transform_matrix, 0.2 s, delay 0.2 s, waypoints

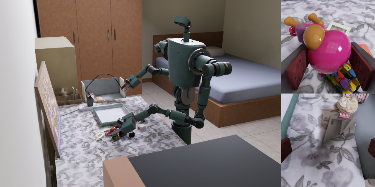R 322 -430 108, 78 -3 -63, -3 -100 1, 86. L 576 186 72, 80 -31 -51, -32 -94 8, 38. Camera 949 1675 872, -32 -88 -34, -94 35 0
right matrix: 0.629 -0.031 0.777 0.322 -0.008 -0.999 -0.034 -0.430 0.778 0.015 -0.629 0.108; gripper: 0.086
left matrix: 0.503 -0.319 0.803 0.576 -0.101 -0.945 -0.312 0.186 0.858 0.076 -0.507 0.072; gripper: 0.038

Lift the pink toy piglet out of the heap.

right matrix: 0.628 -0.031 0.778 0.323 -0.008 -0.999 -0.034 -0.430 0.779 0.015 -0.627 0.109
left matrix: 0.614 -0.445 0.651 0.499 0.079 -0.786 -0.613 -0.012 0.785 0.428 -0.448 0.146; gripper: 0.022
